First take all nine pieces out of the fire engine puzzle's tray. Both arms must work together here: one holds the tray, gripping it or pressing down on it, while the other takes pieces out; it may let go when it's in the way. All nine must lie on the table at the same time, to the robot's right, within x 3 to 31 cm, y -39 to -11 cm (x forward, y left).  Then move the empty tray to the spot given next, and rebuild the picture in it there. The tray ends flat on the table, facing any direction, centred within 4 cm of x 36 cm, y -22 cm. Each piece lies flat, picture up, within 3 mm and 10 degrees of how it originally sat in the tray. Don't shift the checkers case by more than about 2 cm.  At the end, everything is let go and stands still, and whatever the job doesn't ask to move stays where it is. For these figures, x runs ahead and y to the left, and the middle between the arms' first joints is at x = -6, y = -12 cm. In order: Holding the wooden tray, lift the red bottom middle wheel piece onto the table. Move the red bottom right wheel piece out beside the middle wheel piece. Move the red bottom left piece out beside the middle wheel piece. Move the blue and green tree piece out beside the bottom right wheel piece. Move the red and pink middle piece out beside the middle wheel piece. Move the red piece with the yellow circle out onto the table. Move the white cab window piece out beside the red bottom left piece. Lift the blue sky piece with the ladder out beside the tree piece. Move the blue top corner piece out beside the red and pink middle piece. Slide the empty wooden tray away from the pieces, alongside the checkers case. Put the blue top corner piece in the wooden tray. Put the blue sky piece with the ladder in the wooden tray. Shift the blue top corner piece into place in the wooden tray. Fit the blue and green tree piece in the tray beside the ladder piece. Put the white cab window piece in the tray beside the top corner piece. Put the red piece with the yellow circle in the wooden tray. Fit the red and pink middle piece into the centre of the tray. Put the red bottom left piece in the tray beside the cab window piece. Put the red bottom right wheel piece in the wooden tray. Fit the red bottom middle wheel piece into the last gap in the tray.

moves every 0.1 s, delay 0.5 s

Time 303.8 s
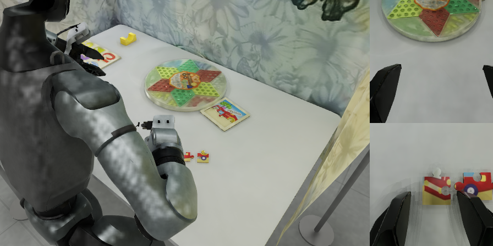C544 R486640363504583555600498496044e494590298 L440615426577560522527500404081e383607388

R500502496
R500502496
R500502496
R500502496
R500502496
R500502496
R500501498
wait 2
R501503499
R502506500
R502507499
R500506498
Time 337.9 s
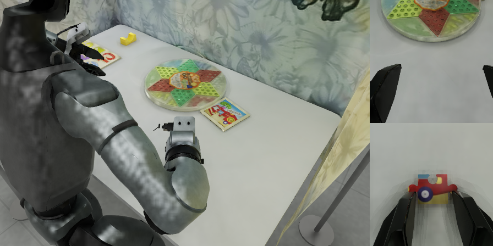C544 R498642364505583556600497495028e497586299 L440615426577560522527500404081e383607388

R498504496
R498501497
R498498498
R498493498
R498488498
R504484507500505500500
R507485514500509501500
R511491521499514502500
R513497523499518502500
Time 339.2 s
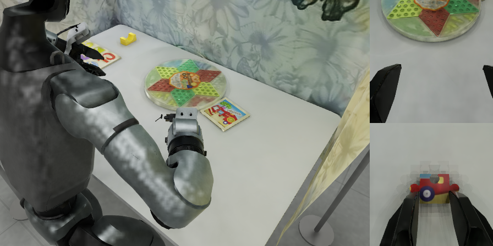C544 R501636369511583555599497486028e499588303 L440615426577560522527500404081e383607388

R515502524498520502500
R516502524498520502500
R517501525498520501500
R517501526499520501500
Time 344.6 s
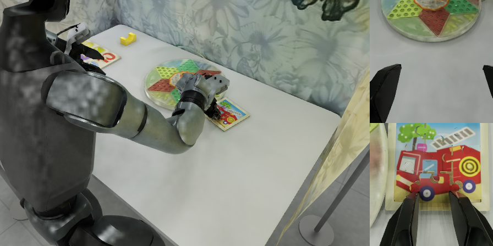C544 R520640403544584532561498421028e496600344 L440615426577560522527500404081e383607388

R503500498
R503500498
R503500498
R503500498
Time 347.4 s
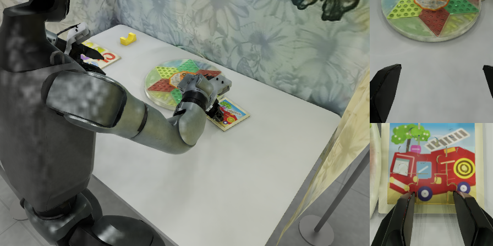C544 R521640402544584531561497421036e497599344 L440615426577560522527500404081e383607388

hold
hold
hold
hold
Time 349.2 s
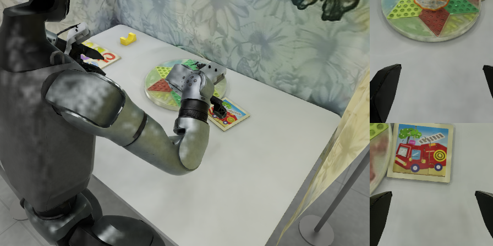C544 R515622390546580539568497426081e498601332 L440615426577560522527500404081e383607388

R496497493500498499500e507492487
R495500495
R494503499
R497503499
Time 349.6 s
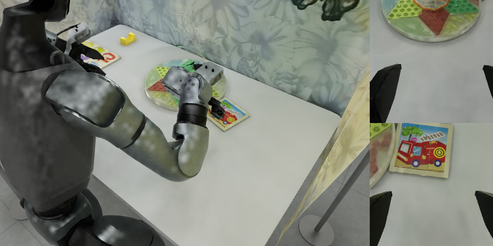C544 R514620387546579542570498428081e498601328 L440615426577560522527500404081e383607388

R499503498
R499503498
R499503498
R499502498
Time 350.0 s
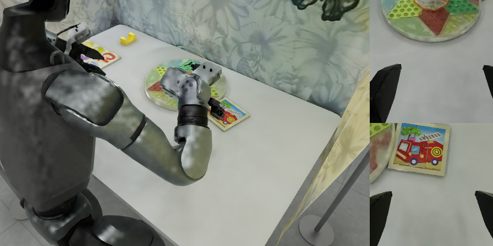C544 R513619386546578543571497429081e500600326 L440615426577560522527500404081e383607388

R499502498
R499503498
R499503498
R500503498
R500502498
R500502498
R500502498
R500502498
R500503498
R500502498
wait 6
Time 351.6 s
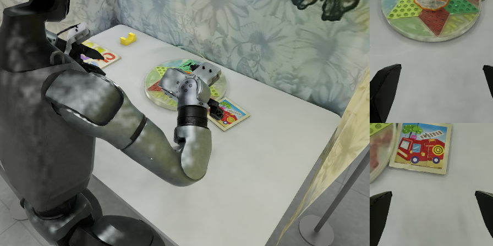C544 R513619385546578543571497430081e500600325 L440615426577560522527500404081e383607388

hold
hold
hold
hold
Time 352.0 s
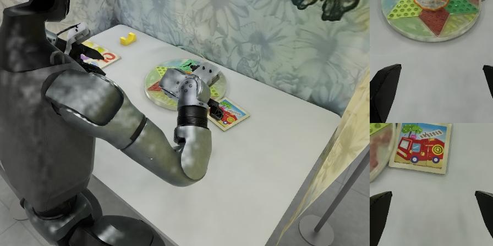C544 R513619385546578543571497429081e500600325 L440615426577560522527500404081e383607388

hold
hold
hold
hold
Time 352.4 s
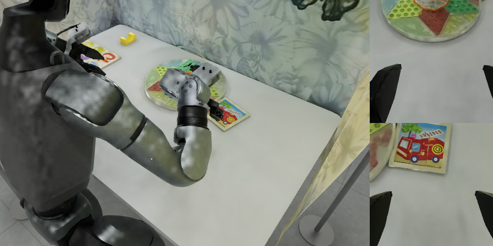C544 R513619385546578543571497429081e499600325 L440615426577560522527500404081e383607388

done
